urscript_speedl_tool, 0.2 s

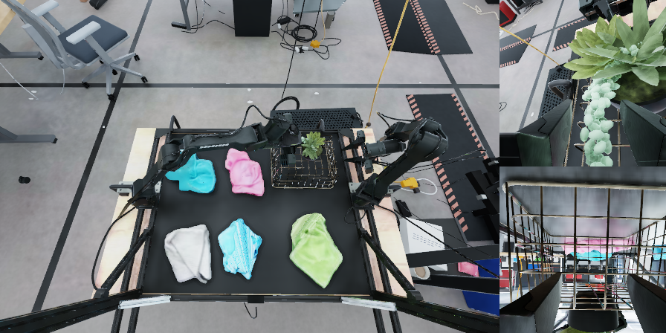R 418 813 430, -90 43 1, -1 1 -100, 48. L 189 706 442, 81 49 33, 9 45 -89, 35. Camera 910, 0 91 42, 100 0 0

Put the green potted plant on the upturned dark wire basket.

speedl(in_tool([0.000, 0.000, 0.000, 0.00, 0.00, 0.00]), a=5) # right
rq_move(99) # right
speedl(in_tool([0.009, 0.003, -0.062, 0.00, 0.00, 0.00]), a=5) # left
rq_move(141) # left
